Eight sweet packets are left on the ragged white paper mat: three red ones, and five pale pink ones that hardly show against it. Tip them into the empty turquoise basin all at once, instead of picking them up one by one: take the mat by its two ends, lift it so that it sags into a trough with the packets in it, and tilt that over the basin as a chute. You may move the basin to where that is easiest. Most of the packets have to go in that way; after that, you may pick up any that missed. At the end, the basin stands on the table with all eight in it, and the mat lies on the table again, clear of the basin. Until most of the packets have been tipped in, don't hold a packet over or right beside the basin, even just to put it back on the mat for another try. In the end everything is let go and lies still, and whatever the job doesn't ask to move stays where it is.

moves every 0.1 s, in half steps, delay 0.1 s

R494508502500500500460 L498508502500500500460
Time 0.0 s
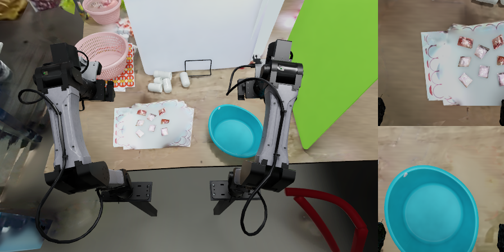C560 R555644365501588548600499501094 L418644365499587549600500501094

R488514505500500500460 L496514504500500500460
R475530512500502500460 L493532511498498500460
R461536521502504500480 L489540517502498500480
R456542527504508500489 L484546523504496502490
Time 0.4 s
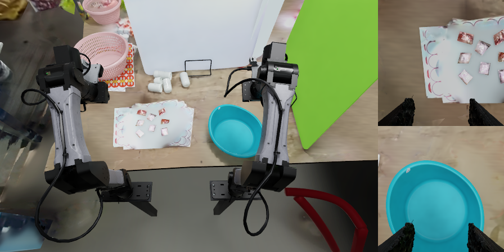C560 R552649366499590544600500503041 L418648365500589545600499501041

R458540531508512497500 L480544528506494502500
R462538533510514497500 L480538530510494503500
R462536535512514497500 L478536530512494503500
R463536537512516497500 L476540530510494505500
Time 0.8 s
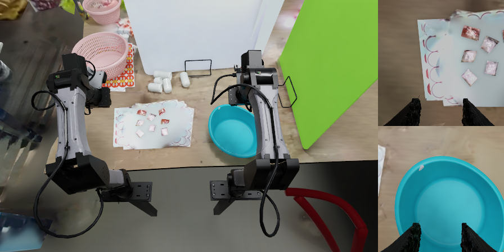C560 R543660368498592540600500504036 L416659367501591541600498502036

R461538539512516499500 L476538530512494505500
R461540541512516499500 L476538532512494505500
R461546543510516499500 L474540532510494503500
R459550545508516499500 L474540532510494503500
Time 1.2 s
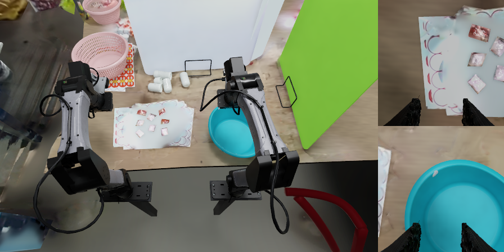C560 R535668371499591541600500502036 L414669370500592540600499504036

R457554545506514500500 L474544534508494503500
R455554543506514500500 L476550534506494504500
R455552543506514498500 L475554536504492504500
R455554543506514498500 L473556536504492502500
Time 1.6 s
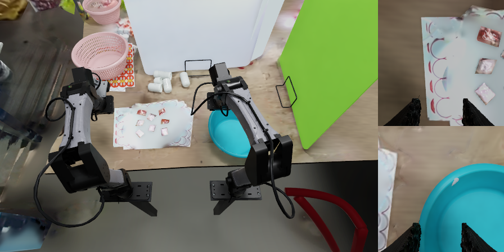C560 R527678375500592539600500500036 L412678373498591540600499506036

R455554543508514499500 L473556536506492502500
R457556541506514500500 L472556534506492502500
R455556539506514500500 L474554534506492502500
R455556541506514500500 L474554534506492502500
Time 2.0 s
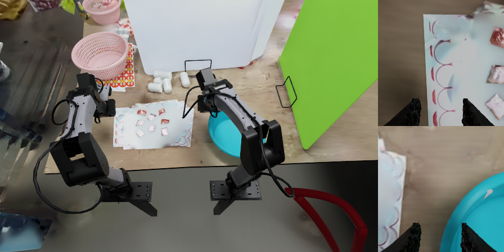C560 R518688380501592538600499498036 L410688376498592539600499508036

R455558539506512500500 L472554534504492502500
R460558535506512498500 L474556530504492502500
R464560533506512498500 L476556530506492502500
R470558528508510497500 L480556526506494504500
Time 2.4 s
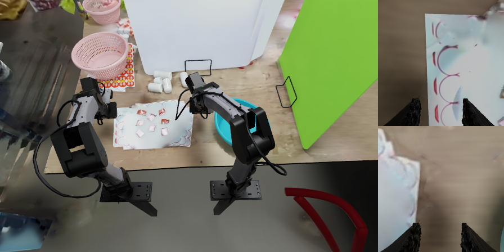C560 R510698384502593537600500495036 L408698379497593538600499509036

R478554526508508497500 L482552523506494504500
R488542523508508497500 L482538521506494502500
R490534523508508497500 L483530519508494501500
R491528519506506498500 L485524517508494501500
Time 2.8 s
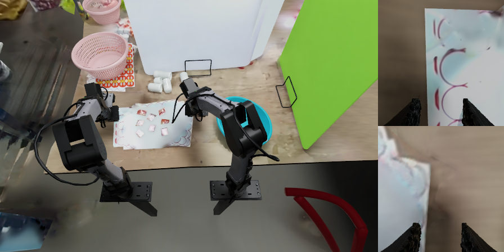C560 R506706386503593538600500494036 L406706380497593538600499510036

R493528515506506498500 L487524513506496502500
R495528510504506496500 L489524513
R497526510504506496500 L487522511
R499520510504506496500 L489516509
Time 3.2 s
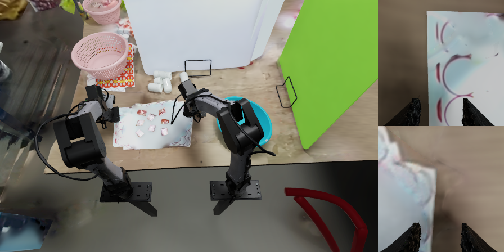C560 R504709387502592539600501493036 L406709382496592539599500510036

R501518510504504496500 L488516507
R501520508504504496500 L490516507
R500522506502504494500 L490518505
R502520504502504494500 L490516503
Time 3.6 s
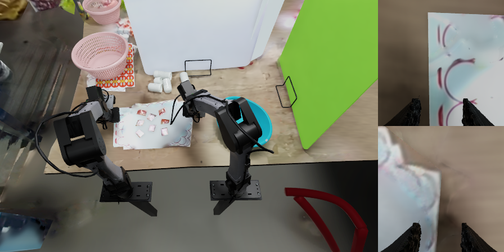C560 R503711388502592539600501493036 L405711383496592540599500511036

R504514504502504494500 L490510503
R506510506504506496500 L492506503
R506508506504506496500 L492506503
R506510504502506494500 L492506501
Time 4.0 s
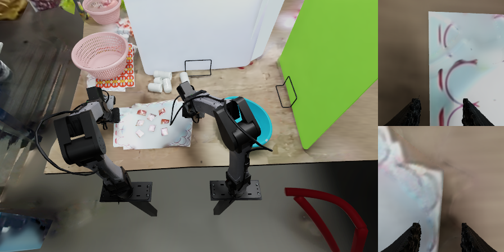C560 R503712388502592539600501493036 L405712383496592540599500511036

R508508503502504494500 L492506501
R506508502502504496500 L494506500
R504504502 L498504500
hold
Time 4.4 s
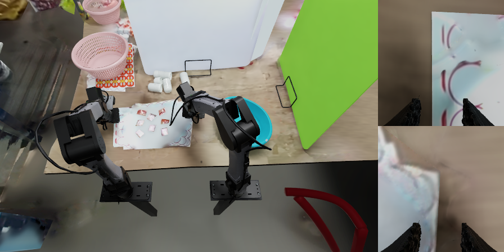C560 R504713388504592540600499492036 L404713383495591540599500511036

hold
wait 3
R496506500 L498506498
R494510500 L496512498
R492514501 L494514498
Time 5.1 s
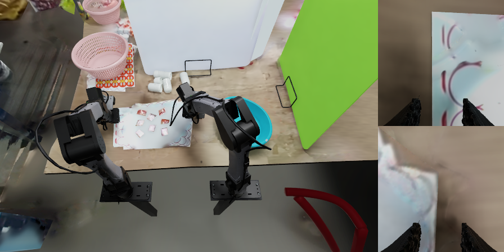C560 R504714389505591540600499491036 L404713383495591540599500512036

R492516501 L492516501
R492516501 L492514503
R492514501 L492514503
R494514502 L494516502
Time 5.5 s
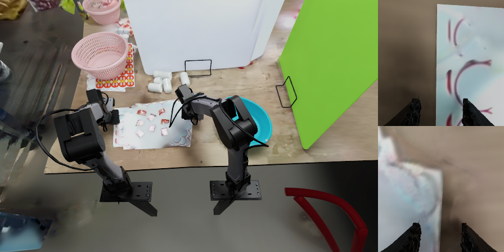C560 R503716388505592540600499491036 L403716382495592540599500513036

R496514502 L496516502
R498514504 L498514502
R498520502 L498518502
R500500500 L500500500500500500500
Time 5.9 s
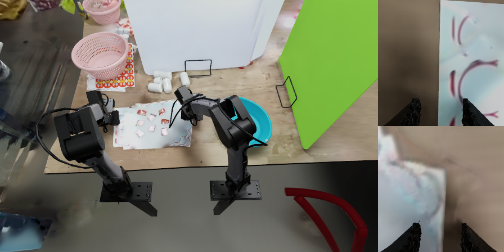C560 R502717388505591540600499491036 L403717382495592540599500513036

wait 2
L500498498
L502496498
L502494498
L502492496
L502490496
L502490496
R500502500500500500465 L502492496500500500465
R500504500500500500465 L502494496500500500465
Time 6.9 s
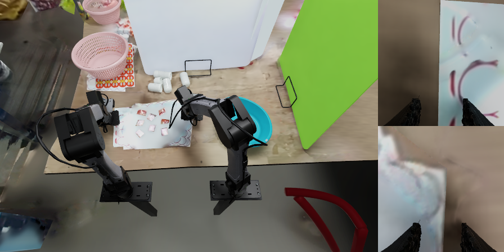C560 R502717388504591541600499491026 L403717382496591540599499513026

R502504498498500498485 L498494494498500502486
R502504496498498498492 L500496494498500502493
R502504498498498498492 L500496494498500502493
R502504498498498498492 L500496494498500502493
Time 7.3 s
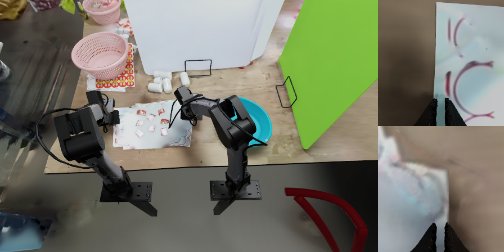C560 R502717389504591541600500490009 L403717383496591541599499513008

R502504498 L500496494
R500504496 L500496494
R500504496 L500496494
R500504498 L500496494
R502504498 L500496494
R502504498 L500496494
R502502498 L500496496
R502502498
R500502496
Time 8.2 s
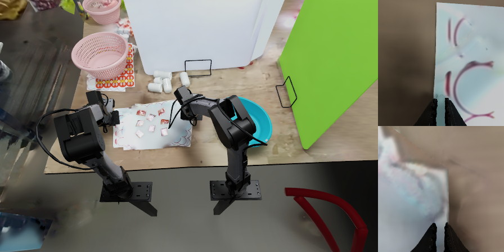C560 R502717389504591541600499491009 L403717382495592540599499513008

R500502496
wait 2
R500492496 L502488502
R500482494502500500492 L502480500
R499454488504500500492 L508456495504502500493
R499428484508500499492 L512436493
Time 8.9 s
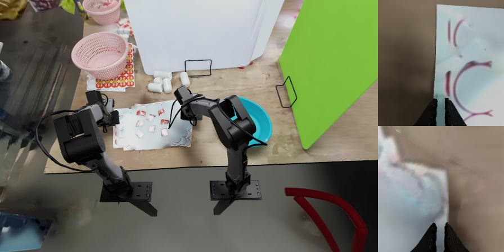C560 R501717389504591541600499491009 L403715381495591540599499514008

R496398476510498499492 L525414490506502496493
R492370478516498501492 L537400491505504492493
R485346485520498503492 L554386500509504489493
R481340487522496502492 L568382503511506485493
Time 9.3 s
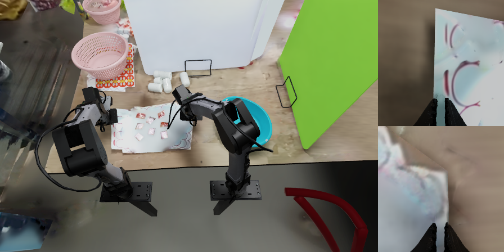C560 R501710385506591541600497493009 L405704377494591540599500514008

R479344483520496501492 L582384502511504481493
R482350479518498499492 L588388500508504477493
R495358480514498499492 L594392501506502473493
R509362481514500499492 L594396503506502473493
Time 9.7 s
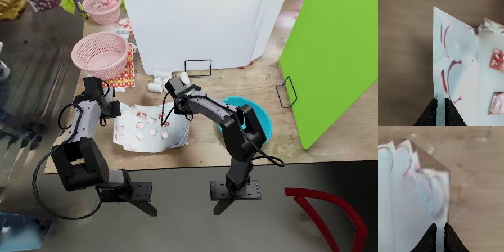C560 R496692383504588547600496498009 L415687376498590544599497511008

R537372485512502499492 L593406507506502471493
R555378488512502499492 L591416507506500471493
R570384491512502499492 L589422510506500469493
R580388494510502499492 L587422514508500469493
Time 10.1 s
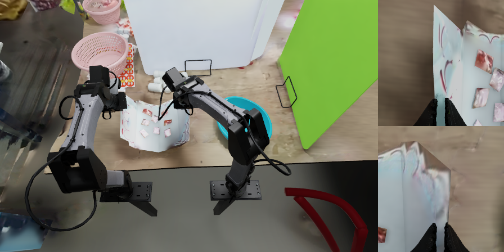C560 R498679382506588548600494499009 L427674376504589545599490510008

R586394498510502501492 L589426516508500469493
R584398496512500501492 L593432517508500467493
R584408494510498503492 L602442519506500466493
R582414494510496503492 L604450521503500464493
